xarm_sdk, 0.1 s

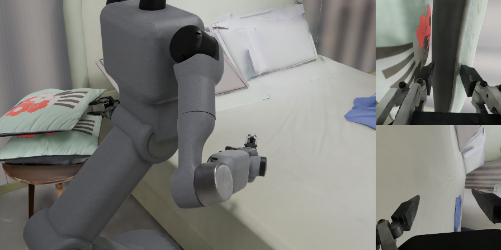R 327 -84 164, 66 63 -41, 30 28 91, 87. L 20 629 140, -73 67 -16, -12 10 99, 39. Camera -640 -1130 999, 49 74 -46, 83 -56 0
right.set_servo_cartesian([327.0, -83.8, 163.8, 114.2, -0.3, 133.9])
right.set_gripper_position(837)
left.set_servo_cartesian([20.0, 629.2, 139.5, 99.1, 0.2, -132.7])
left.set_gripper_position(378)

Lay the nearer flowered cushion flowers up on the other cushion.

right.set_servo_cartesian([326.9, -83.7, 163.7, 114.2, -0.3, 134.0])
right.set_gripper_position(848)
left.set_servo_cartesian([22.2, 627.3, 129.3, 99.3, 0.2, -132.6])
left.set_gripper_position(0)
